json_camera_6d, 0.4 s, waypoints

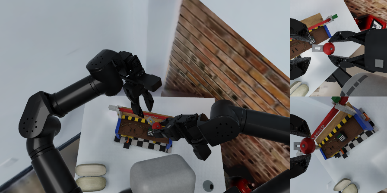R 53 130 901, -44 12 89, -69 59 -42, 39. L 4 67 886, 27 75 60, -68 59 -44, 35. Camera 1248, 2 -41 -91
{"right": {"position": [0.053, 0.130, 0.901], "rotation": [0.573, 0.799, 0.181, -0.690, 0.590, -0.420], "gripper": 0.039}, "left": {"position": [0.004, 0.067, 0.886], "rotation": [0.683, 0.289, -0.670, -0.677, 0.593, -0.435], "gripper": 0.035}}

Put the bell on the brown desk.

{"right": {"position": [0.053, 0.130, 0.901], "rotation": [0.573, 0.799, 0.181, -0.690, 0.590, -0.420], "gripper": 0.000}, "left": {"position": [0.016, 0.093, 0.909], "rotation": [0.678, 0.293, -0.674, -0.682, 0.593, -0.429], "gripper": 0.036}}
